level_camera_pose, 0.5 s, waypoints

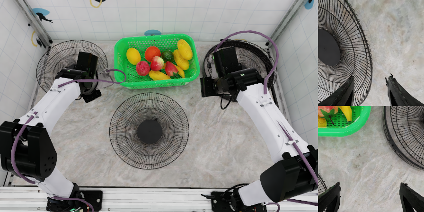R 200 676 390, -5 89 45, 99 0 11, 66. L -282 752 419, -21 90 37, 48 43 -77, 37. Camera 857, 0 91 42, 100 0 0
R550669347495589545599500511066 L430688355479590537548543423037

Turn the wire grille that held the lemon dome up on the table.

R550669347495589545599500511067 L427687352476590535548543423036
